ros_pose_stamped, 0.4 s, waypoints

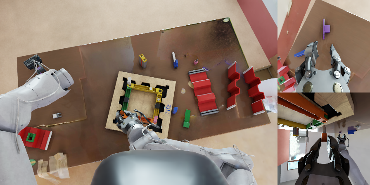R 347 92 122, 58 41 -71, -58 81 -1, 18. L 533 493 54, 35 59 -72, 72 -67 -20, 38. Camera 190 16 1005, 28 1 -96, 4 -100 0
right_pose: {position: {x: 0.3475, y: 0.0924, z: 0.1222}, orientation: {x: -0.285, y: 0.878, z: 0.115, w: 0.366}}
right_gripper: {position: 0.0181}
left_pose: {position: {x: 0.5331, y: 0.4928, z: 0.0536}, orientation: {x: -0.865, y: -0.337, z: -0.293, w: 0.227}}
left_gripper: {position: 0.0384}

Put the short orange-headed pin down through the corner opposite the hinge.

right_pose: {position: {x: 0.3478, y: 0.0922, z: 0.1227}, orientation: {x: -0.285, y: 0.879, z: 0.115, w: 0.365}}
right_gripper: {position: 0.0000}
left_pose: {position: {x: 0.5380, y: 0.5017, z: 0.0485}, orientation: {x: -0.864, y: -0.337, z: -0.295, w: 0.229}}
left_gripper: {position: 0.0387}
